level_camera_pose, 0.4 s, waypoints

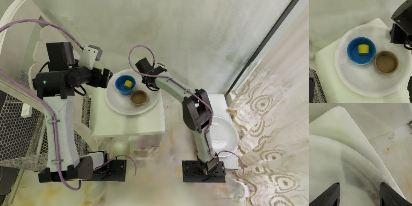R 13 773 582, 8 81 57, 93 15 -34, 38. L -200 509 425, 27 65 71, 93 0 -36, 90. Camera 1257, 2 87 49, 100 -2 0
R503693395508581557593515466038 L450627356527565571593500464090

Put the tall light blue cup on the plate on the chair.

R532702399529583547563520425050 L450627356528565571593500464090
